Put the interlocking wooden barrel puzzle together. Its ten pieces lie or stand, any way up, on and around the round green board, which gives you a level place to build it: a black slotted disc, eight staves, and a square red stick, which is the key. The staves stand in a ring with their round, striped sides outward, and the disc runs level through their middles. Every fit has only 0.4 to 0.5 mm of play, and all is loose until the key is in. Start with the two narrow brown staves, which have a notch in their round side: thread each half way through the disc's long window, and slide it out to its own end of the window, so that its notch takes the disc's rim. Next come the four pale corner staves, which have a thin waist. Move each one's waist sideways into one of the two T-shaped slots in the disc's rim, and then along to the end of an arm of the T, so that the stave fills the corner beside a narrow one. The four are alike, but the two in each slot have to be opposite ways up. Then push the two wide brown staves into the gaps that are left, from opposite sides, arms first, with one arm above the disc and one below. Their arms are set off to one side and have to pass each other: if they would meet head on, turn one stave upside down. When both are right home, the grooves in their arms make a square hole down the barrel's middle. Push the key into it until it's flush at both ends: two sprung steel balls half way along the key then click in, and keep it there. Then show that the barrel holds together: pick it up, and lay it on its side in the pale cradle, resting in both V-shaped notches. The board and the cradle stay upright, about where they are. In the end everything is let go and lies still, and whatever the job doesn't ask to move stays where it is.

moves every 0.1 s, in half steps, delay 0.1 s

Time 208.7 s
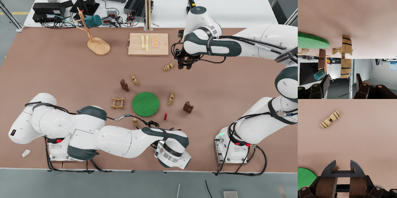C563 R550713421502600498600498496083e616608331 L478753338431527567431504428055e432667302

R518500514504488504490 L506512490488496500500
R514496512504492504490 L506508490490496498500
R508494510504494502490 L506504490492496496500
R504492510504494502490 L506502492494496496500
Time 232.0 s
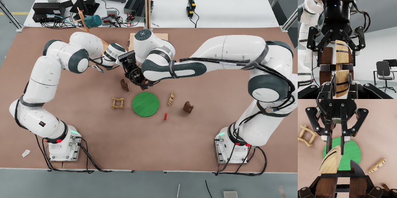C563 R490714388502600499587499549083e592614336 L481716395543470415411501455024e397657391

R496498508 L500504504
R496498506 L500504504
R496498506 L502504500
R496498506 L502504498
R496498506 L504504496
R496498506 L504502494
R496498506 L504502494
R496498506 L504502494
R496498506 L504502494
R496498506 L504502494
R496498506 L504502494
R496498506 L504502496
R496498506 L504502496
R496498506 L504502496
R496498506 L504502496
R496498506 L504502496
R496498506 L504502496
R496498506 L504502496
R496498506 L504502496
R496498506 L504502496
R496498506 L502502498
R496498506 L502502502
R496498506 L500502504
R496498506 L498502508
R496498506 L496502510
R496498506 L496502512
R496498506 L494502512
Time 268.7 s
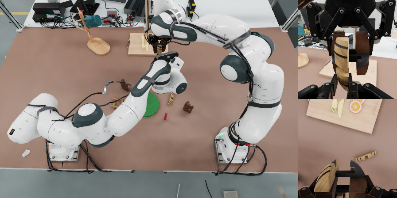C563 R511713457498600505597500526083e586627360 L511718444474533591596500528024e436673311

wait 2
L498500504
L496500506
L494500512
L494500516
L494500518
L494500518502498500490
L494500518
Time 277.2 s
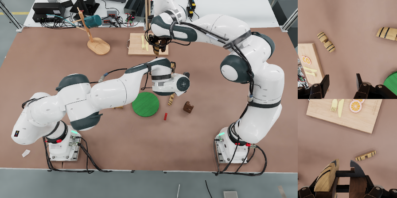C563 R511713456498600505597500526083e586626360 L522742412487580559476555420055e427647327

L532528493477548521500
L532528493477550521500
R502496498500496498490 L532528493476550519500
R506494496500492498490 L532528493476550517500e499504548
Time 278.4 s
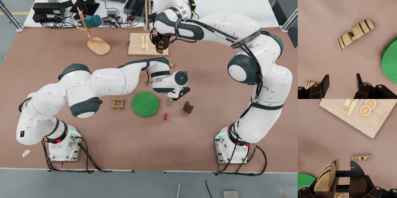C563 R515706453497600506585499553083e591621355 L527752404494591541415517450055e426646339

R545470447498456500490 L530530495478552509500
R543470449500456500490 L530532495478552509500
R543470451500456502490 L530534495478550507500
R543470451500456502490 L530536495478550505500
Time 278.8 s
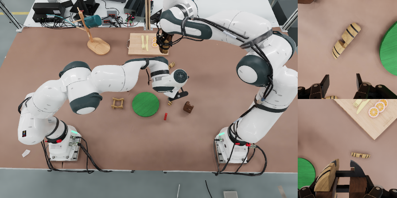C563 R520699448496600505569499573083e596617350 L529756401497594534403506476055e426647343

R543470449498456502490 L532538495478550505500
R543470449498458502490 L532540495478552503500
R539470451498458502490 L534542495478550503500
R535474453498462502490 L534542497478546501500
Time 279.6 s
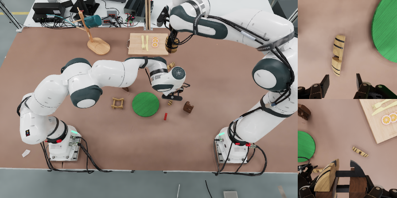C563 R528691441495600504540498592083e604612342 L531761397501597523402496518055e425649349

R517492468496482504490 L530528507486520494500
R513494472496484504490 L526526513488518496500
R513494472496486504490 L526526515490516496500
R513492470496486504490 L526526513490518496500
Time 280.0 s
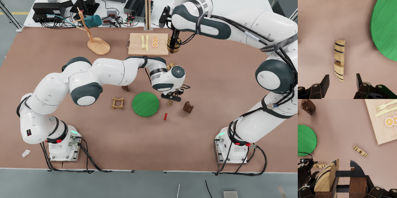C563 R530689439495600504531498595083e606611340 L532763395502598519404497528055e425650352

R511496474496488504490 L524524513490512496500
R507498476496492506490 L522522515492508496500
R505502478496496506490 L520520517492504494500
R505504480496498506490 L519518520494502494500
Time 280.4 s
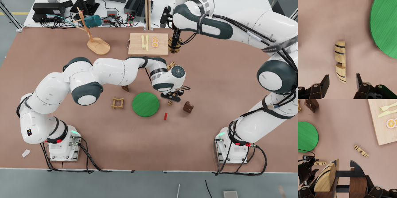C563 R531688438495600503527498596083e606611340 L533764395503598518406497533055e425651353

R503504480496498506490 L518518518494500494500
R503504480496498506490 L519518520494500494500
R502502482498498506490 L518516516494500494500
R500500488 L514514510494500496500
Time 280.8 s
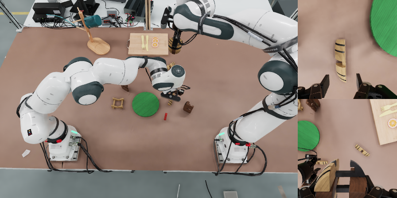C563 R532688436495600502526500596083e607610339 L534765397504599517406498534055e425652354

R498500494 L510508502
R496500500 L506502496
R496502502 L504496492
R496502504 L500494494
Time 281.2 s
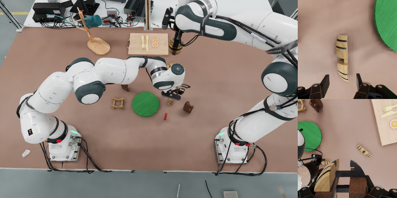C563 R532688435493600502526500597083e609610337 L536767397505599514406500534055e426654355

R496502504 L496494496
R496500504 L494496498
R498500504 L494498498
R498500504 L494498498
R498500504 L494496498
R498500504 L494496498
R498500504 L492498500
R498500504 L492498500
R498500504 L492498502
R498500504 L492498500
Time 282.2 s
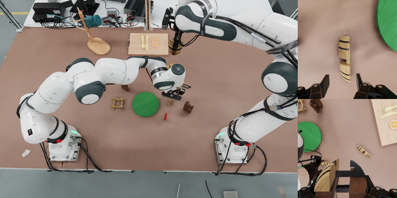C563 R532688435493600502526500597083e609610337 L536766397506599514406500534055e426654355

R498500504 L492496500
R498500504 L494498498
R498500504 L496498498
R498500504
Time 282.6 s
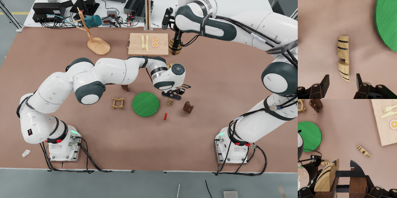C563 R532688435493600502526500597083e608610337 L536766397505599515406500534055e426654355

R498498504
hold
hold
hold
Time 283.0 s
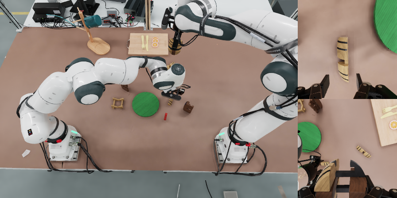C563 R532688436493600503526499597083e608610338 L535766397505599515406499534055e426654355

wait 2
L500504500
L502506502
L502516502
L502524502
L504532502
L508536504
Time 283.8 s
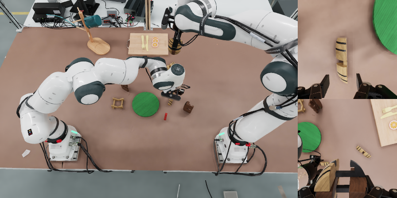C563 R532688436493600502526500597083e608610338 L534767397504599514406499534055e426654355

L512536504
L516536506
L520534505
L522534507
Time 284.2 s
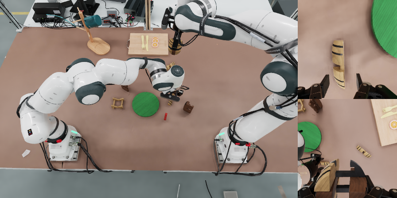C563 R532688436493600502526500597083e608610338 L533771396502599514406497534055e426655355

L524528507502500494500
L524526507502500494500
L526524507502500494500
L526520509502500494500
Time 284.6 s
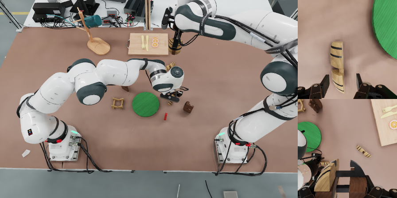C563 R532688436493600502526500597083e608610338 L532773396502599514406497534055e427656355

L526516509502500494500
L528514509502500494500
L528514509502500494500
L528514507502500494500
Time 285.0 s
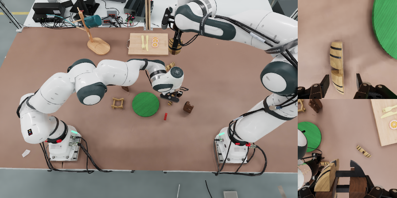C563 R532688436493600502526500597083e608610338 L533773397502599514406498534055e427657355

L524514507
L516512506
L508506504
hold
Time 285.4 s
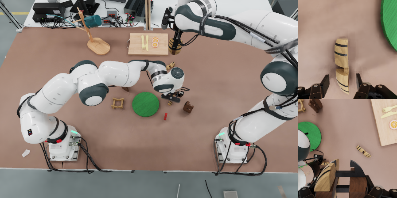C563 R532688436493600502526500597083e608610338 L536775397504599514406499534055e428659356

L500494502
L498492500
L496494500
L494496498
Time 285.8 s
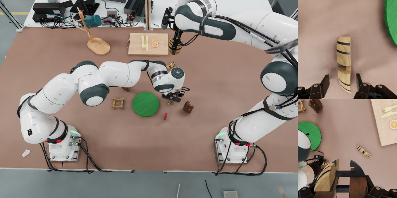C563 R532688436493600502526500597083e608610338 L537775398505599514406500534055e428660356

L492498498
L492498498
L492498498
L492498498
L492498498
L492500498
L492500500
L494500500
L496498500
L496498502
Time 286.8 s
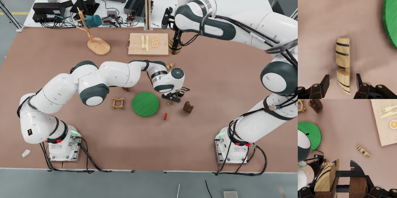C563 R532688436493600502526500597083e608610338 L536776397505599514406500534055e428660356

hold
hold
L500500502
L500502502500500500460
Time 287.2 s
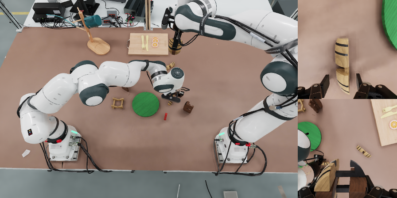C563 R532688436493600502526500597083e608610338 L536775397505599514406500534055e428660356

L500502502500500500460
L500502502500500500460
L500502502500500500464
L500502500500500500475
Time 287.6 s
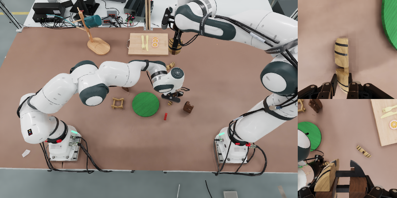C563 R532688436493600502526500597083e608610338 L536775397505599514406499534025e428660356

L500502500500500500475
L500502500500500500475
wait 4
L500494500
L500486500
L498464500500498496490
L494440500498494494490
L480408499494486486490
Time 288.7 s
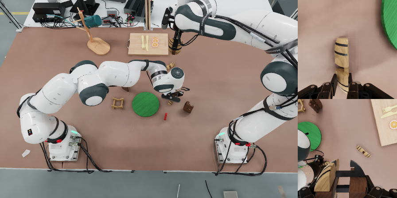C563 R532688436493600502526500597083e608610338 L536773398505599515406500533025e427657356

L466384495489480478490
L452372491485472470490
L440366488481468464490
L432370488477466465490
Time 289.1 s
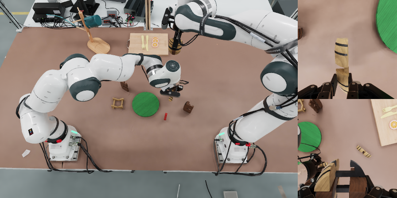C563 R532688436493600502526500597083e608610338 L534759400513598514403510524025e420646356

L428376490475464463490
L432384498473464463490
L436388504473464463490
L442394512473466465490
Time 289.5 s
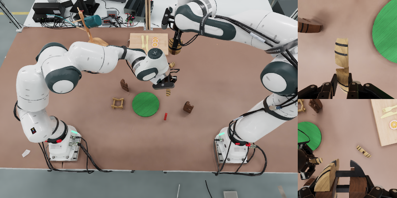C563 R532688436493600502526500597083e608610338 L525742400528596507404528504025e406630355

L448398517473468465490
L453402523473470465490
L457406529473470465490
L461410535473470465490e426464492
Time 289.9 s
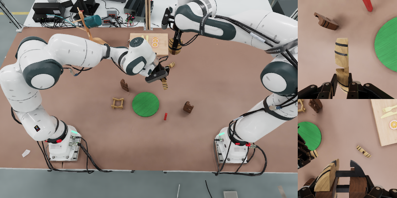C563 R532688436493600502526500597083e608610338 L516726404545589499412543479025e392620354

L463412541473472465490e434468492
L467416545471472465490
L469420551471472467490
L473424551469474469490
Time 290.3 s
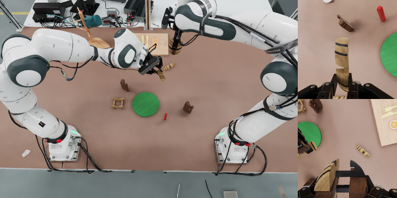C563 R532688436493600502526500597083e608610338 L511717409557582494423551461025e384616353

L479424547465476469490
L485426546463478467490
L489426550463478467490
L497426556463480465490
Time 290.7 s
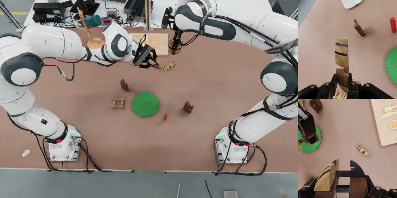C563 R532688436493600502526500597083e608610338 L505709417569571489439550439024e379615353

L504426560461480465490
L510430562461482465490
L514434566459482465490
L520440570457484465490
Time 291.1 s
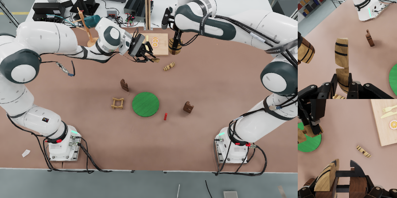C563 R532688436493600502526500597083e608610338 L502702423578560484451543424024e376615356

L526446575455482465490
L534450579453484465490
L538454581451484465490
L544456579449486465490
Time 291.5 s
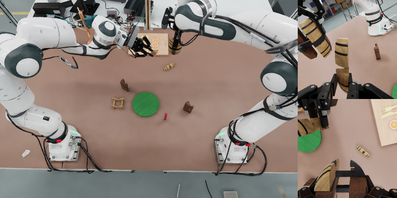C563 R532688436493600502526500597083e608610338 L502699429585548479461532414024e375617361

L546458581449486465490
L550460581449486465490
L552462579451488467490
L558464569457490471490
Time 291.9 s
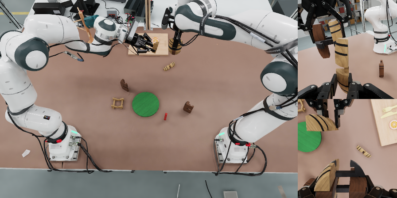C563 R532688436493600502526500597083e608610338 L506697437591531473469511406024e376623372

L558466559467492473490
L551466549477492477490
L547466537486494482490
L545466529492494484490
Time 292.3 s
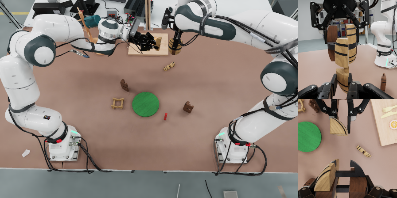C563 R532688436493600502526500597083e608610338 L510697441593522471471501404024e378628378

L543466525496494486490
L541468523496494488490
L537472525496492488490
L537474527496492490490
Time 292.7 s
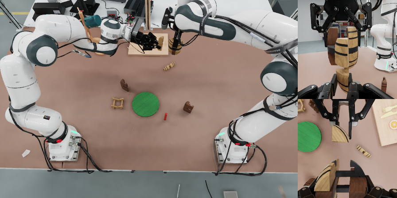C563 R532688436493600502526500597083e608610338 L514695440593520470470500405024e379630379

L539476529498492490490
L535478531498492490490
L531480533498490490490
L527482535498490490490
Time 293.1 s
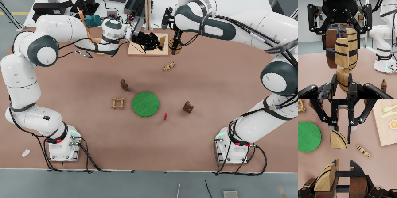C563 R532688436493600502526500597083e608610338 L516695439593520469469499405024e380630379

L523480535498490490490
L523480535498490490490
L523478535498490490490
L521484529500492492490
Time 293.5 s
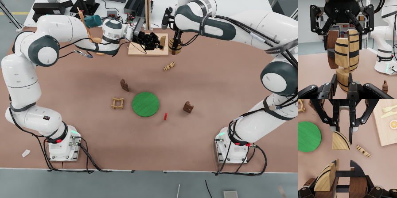C563 R532688436493600502526500597083e608610338 L517694441594518471471499404024e380631380

L515490520502496496490
L508496510
L502498504
hold
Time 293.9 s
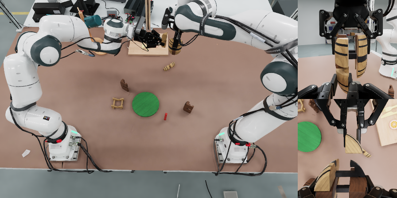C563 R532688436493600502526500597083e608610338 L519692444595516473473499404024e381632381

L496500498
L496502496
L496502496
L496502496
L496502496
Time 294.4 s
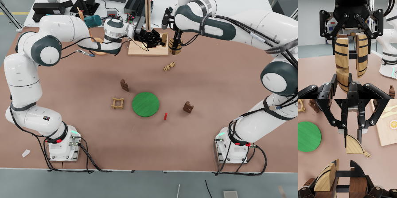C563 R532688436493600502526500597083e608610338 L519692444595516473473500404024e381633381

L496502496
L496502496
L496502496
L500500496
L502500494500498500490
L508498492
L512498488
L512496488
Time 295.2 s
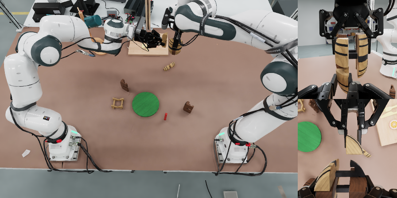C563 R532688436493600502526500597083e608610338 L520693443595516474473500404024e382633381

L512496488498498500490
L510496490
L506496494
L504496496
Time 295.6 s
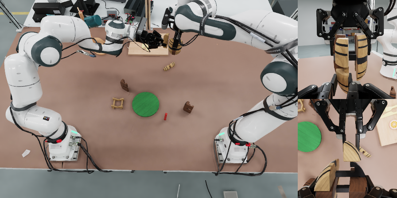C563 R532688436493600502526500597083e608610338 L522693442595516474474500403024e382633381

L502496498
L500496498
L500496498
L500496498
L500496498
L500496498
L500496498
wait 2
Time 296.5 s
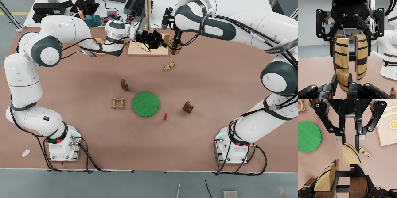C563 R532688436493600502526500597083e608610338 L522692442595515474474499403024e382632381

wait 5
L500500500
L504500500500498500490
L506500498
L510500496
